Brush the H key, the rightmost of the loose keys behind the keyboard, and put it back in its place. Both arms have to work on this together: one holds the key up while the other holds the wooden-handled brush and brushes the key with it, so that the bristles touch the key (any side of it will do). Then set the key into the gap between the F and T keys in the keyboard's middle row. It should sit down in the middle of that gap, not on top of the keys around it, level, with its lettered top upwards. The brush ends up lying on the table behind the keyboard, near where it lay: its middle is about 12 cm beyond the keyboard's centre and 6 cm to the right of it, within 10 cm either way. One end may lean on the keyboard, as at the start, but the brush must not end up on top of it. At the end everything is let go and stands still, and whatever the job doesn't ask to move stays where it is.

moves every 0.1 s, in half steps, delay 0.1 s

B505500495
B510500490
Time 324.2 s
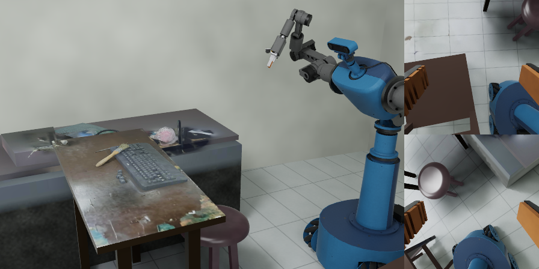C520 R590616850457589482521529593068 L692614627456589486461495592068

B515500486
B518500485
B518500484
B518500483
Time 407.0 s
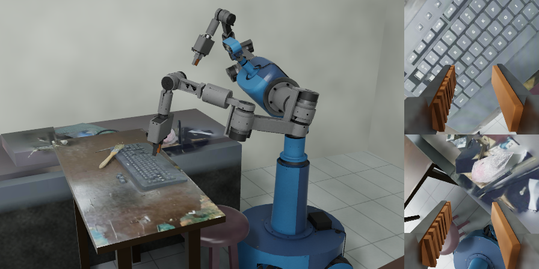C520 R491616863455589490538529588030 L455667671480598507533500594027

hold
hold
hold
hold
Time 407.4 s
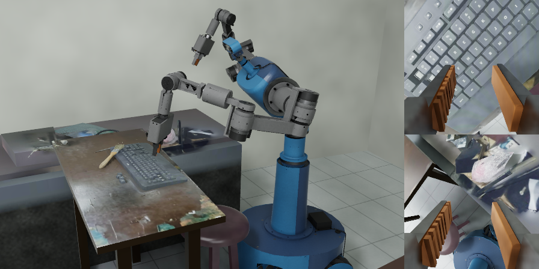C520 R491616863455589490538529588030 L455667671480598507533500594027

hold
hold
hold
hold
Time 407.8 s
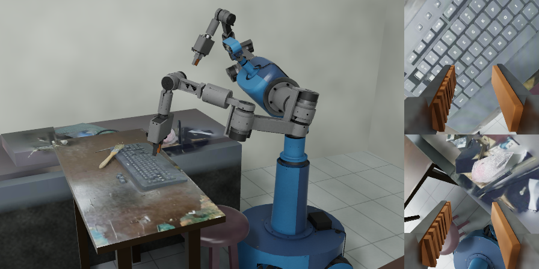C520 R491616863455589490538529588030 L455667671480598507533500594027

done
